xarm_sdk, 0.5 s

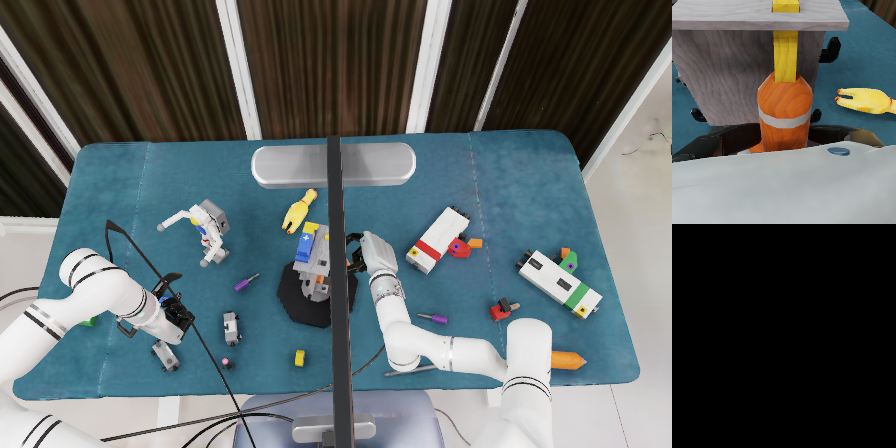R 489 -32 142, 25 85 -46, 96 -28 0, 36, tips -10 96 123, -26 125 149, -24 69 86, -40 74 74, -55 78 62. L 391 288 256, 88 -25 -41, -38 18 -91, 48, tips -12 89 128, 3 131 152, 10 72 83, 28 75 80, 45 79 71. Camera -43 0 1238, 49 -2 -87, -6 -100 -1
right.set_servo_cartesian([489.2, -32.3, 142.3, 179.4, -62.5, 74.1])
right.set_gripper_position(288)
right.move_thumb(-10.0, 96.1, 123.0)
right.move_index(-25.8, 124.6, 149.2)
right.move_middle(-23.8, 68.8, 85.9)
right.move_ring(-39.5, 74.4, 73.5)
right.move_little(-55.4, 77.6, 62.1)
left.set_servo_cartesian([391.1, 288.3, 255.9, -114.4, 3.5, -107.5])
left.set_gripper_position(386)
left.move_thumb(-11.5, 88.6, 128.4)
left.move_index(2.6, 130.6, 151.5)
left.move_middle(10.2, 72.4, 83.3)
left.move_ring(28.4, 75.3, 79.8)
left.move_little(45.0, 79.3, 70.7)

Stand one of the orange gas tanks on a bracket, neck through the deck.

right.set_servo_cartesian([490.9, -26.8, 158.5, 179.5, -65.0, 73.7])
right.set_gripper_position(0)
right.move_thumb(-10.1, 96.0, 123.1)
right.move_index(-25.8, 125.1, 149.3)
left.set_servo_cartesian([391.0, 288.5, 255.7, -114.4, 3.5, -107.6])
left.set_gripper_position(435)
left.move_thumb(-11.6, 89.1, 127.9)
